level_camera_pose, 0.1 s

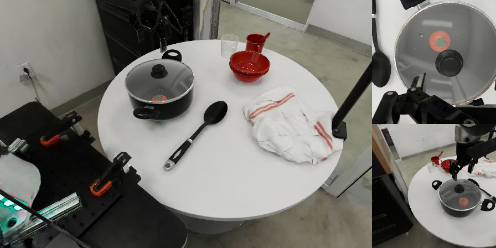R -111 381 651, 0 100 1, -79 -1 61, 89. Camera 628, -1 76 65, 100 2 0
R472595413500600501421499561089

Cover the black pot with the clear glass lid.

R472594412500600500421500562089
